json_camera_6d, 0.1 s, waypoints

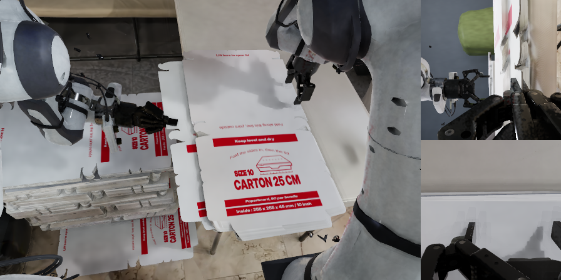R 266 -152 973, -9 55 83, 17 83 -53, 88. L -109 -50 887, 98 17 4, -13 56 82, 3. Camera 747, 9 -55 -83
{"right": {"position": [0.266, -0.152, 0.973], "rotation": [0.981, -0.091, 0.169, 0.168, 0.829, -0.533], "gripper": 0.088}, "left": {"position": [-0.109, -0.050, 0.887], "rotation": [-0.118, 0.809, -0.576, -0.126, 0.563, 0.816], "gripper": 0.003}}

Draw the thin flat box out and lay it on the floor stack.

{"right": {"position": [0.262, -0.155, 0.982], "rotation": [0.982, -0.088, 0.168, 0.166, 0.825, -0.539], "gripper": 0.088}, "left": {"position": [-0.110, -0.051, 0.887], "rotation": [-0.122, 0.809, -0.576, -0.127, 0.563, 0.817], "gripper": 0.000}}
